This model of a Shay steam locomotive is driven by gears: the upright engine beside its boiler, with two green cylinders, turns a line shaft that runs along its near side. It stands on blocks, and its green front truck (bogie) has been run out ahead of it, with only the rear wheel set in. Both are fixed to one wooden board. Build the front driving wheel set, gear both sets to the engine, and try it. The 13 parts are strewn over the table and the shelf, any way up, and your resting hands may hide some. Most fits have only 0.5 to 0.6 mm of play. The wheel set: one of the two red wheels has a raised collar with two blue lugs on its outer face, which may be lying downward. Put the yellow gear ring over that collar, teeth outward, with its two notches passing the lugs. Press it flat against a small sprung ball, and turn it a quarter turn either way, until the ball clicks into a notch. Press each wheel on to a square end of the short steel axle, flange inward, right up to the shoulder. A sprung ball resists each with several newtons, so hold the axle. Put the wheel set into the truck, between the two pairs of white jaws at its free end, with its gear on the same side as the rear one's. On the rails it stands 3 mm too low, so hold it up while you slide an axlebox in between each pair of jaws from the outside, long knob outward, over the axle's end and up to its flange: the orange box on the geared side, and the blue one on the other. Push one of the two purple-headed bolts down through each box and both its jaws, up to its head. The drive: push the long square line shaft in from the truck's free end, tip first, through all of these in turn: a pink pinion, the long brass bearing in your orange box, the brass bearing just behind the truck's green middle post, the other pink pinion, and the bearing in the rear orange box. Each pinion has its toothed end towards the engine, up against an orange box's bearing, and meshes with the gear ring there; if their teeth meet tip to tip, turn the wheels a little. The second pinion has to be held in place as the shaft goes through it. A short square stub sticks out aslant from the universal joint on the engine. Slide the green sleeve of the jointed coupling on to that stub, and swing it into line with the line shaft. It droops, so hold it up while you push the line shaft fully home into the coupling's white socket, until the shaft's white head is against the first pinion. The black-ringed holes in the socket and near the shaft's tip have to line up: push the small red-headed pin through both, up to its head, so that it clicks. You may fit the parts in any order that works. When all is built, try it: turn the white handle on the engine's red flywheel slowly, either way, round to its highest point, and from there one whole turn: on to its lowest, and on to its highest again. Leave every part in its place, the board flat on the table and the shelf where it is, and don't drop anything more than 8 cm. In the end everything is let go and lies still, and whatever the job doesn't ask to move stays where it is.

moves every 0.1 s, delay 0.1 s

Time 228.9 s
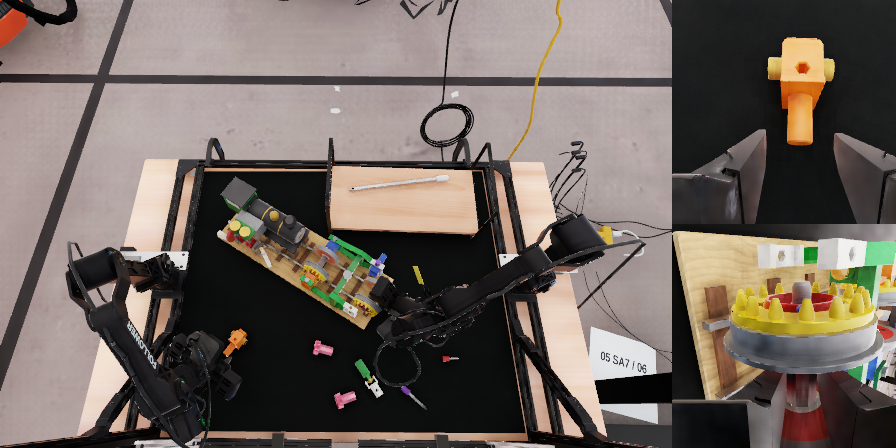C566 R519746313434562543448421533016 L432755281529584545583501445035

L503508504
L503509505
L503508505
L502504502
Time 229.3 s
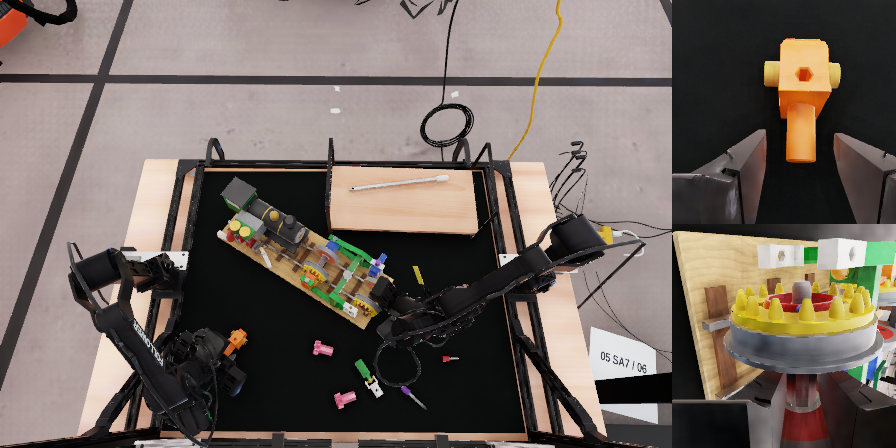C566 R519746313434562543448421533016 L433758283529584545583501445035

hold
L500500500500501499473
L500500500500501499473
L500500500500500500484
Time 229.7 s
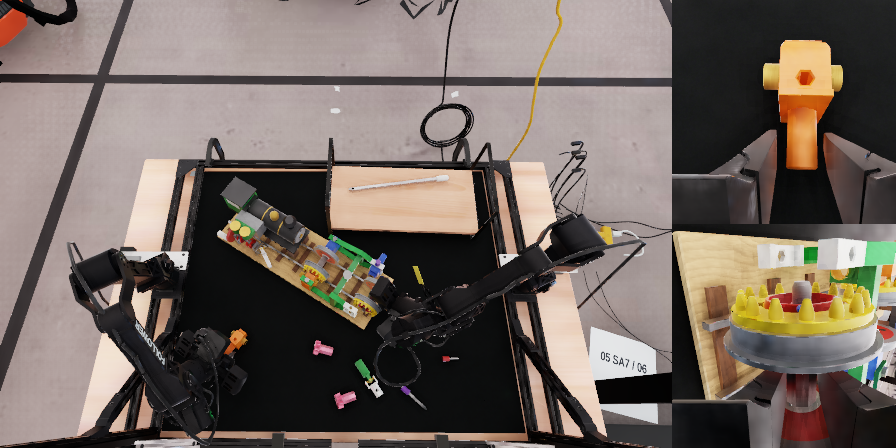C566 R519746313434562543448421533016 L433759283530584545583500444019

L500500500500500500493
L500500500500500500493
L500500500500500500494
hold
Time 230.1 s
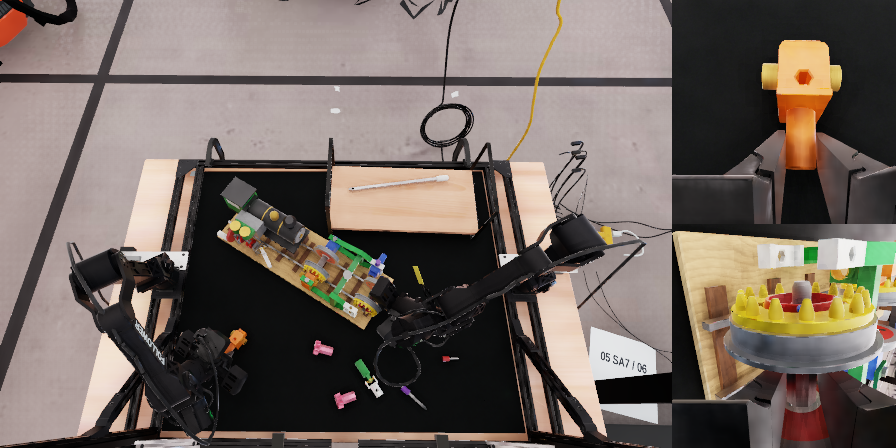C566 R519746313434562543448421533016 L433759283530584545583500444015

hold
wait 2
L501494499
L500488499
L500484500
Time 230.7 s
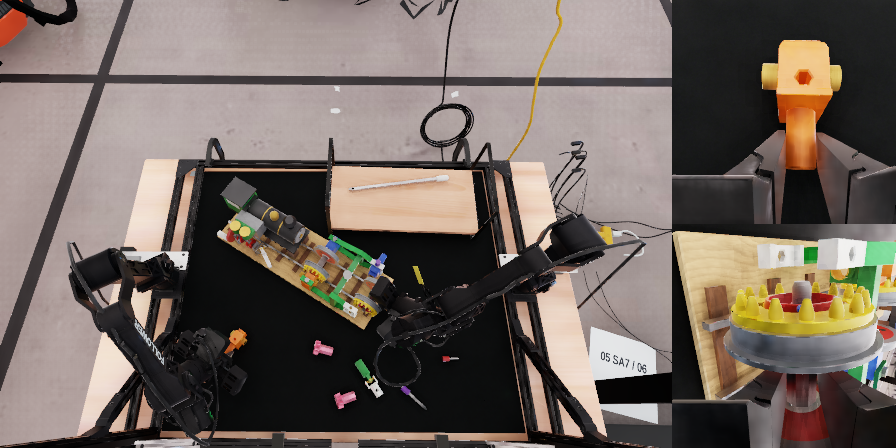C566 R519746313434562543448421533016 L434757283530584545583500444015

L500490500
L500490501
L500488501
L500485500
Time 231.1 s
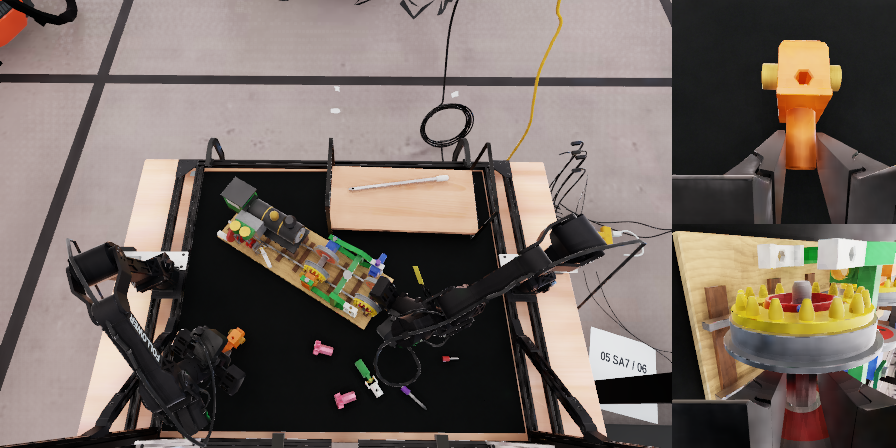C566 R519746313434562543448421533016 L433752283530584545583500444015

L500491500
L500496500
hold
hold
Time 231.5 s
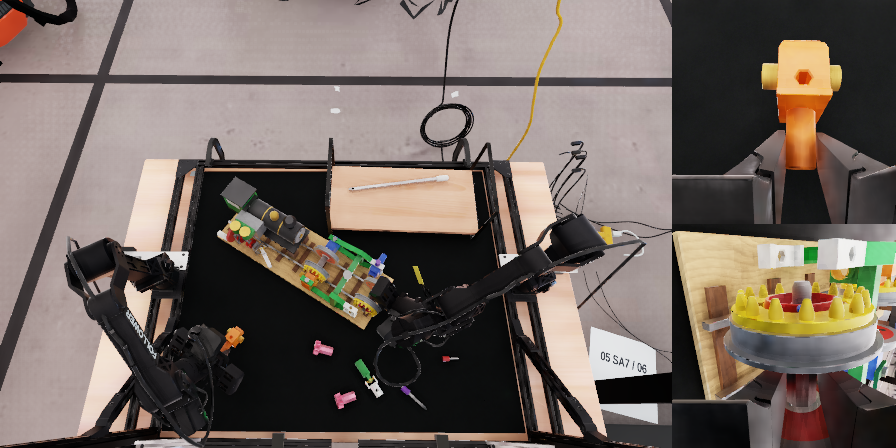C566 R519746313434562543448421533016 L434749283530584545583500444015

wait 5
L505498501
L511496503
L514495504501500499490
L514495503
L512495502
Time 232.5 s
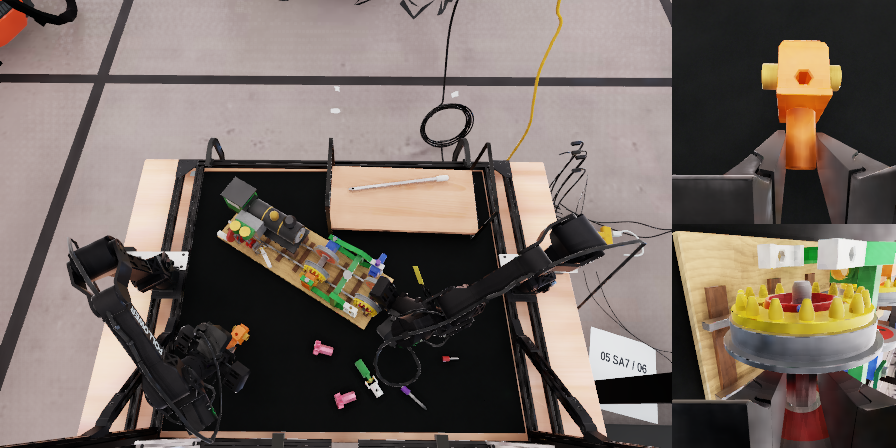C566 R519746313434562543448421533016 L438748284530584545583500445015

L512497502
L513497502501500500490
L514497502
L515496502501500499490
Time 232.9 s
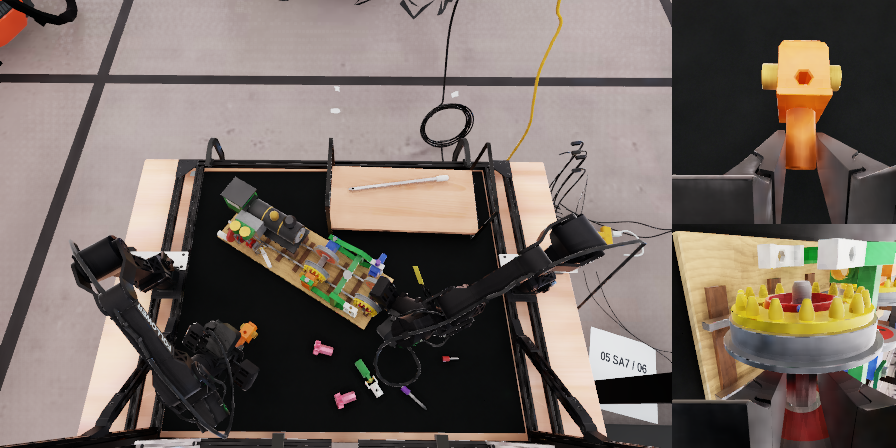C566 R519746313434562543448421533016 L443746285530583546583501445015

L515497503
L515497503501500499490
L514497502
L509498501
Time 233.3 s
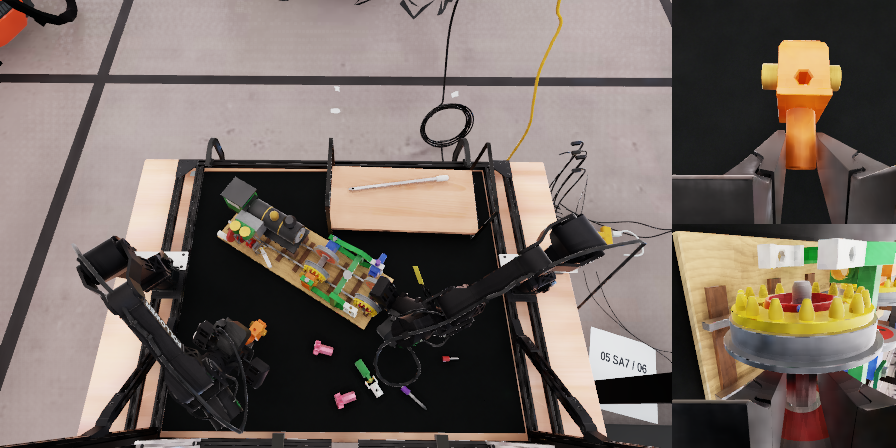C566 R519746313434562543448421533016 L449745286531583547583500445015

L510498500501499499490
L513499501
L515499501
L515500500
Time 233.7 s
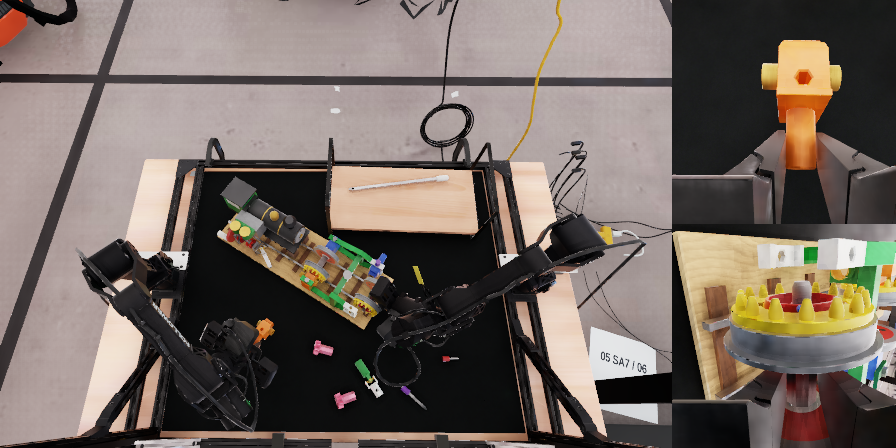C566 R519746313434562543448421533016 L454745287531582548584500445015

L515499501501500499490
L515499501
L515499501
L511500500501500500490
